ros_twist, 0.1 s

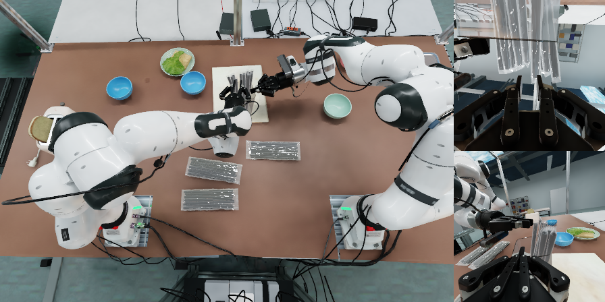R 518 -65 191, -25 95 -19, 96 21 -19, 0. L 524 6 241, 98 -16 -13, 15 99 -5, 25. Camera -54 28 1051, 31 3 -95, 0 -100 -3

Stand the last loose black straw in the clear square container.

right_twist: {linear: {x: 0.016, y: 0.007, z: 0.094}, angular: {x: 0.04, y: -0.14, z: 0.00}}
right_gripper: {position: 0.000}
left_twist: {linear: {x: -0.123, y: 0.028, z: 0.031}, angular: {x: 0.00, y: 0.00, z: 0.00}}
left_gripper: {position: 0.026}
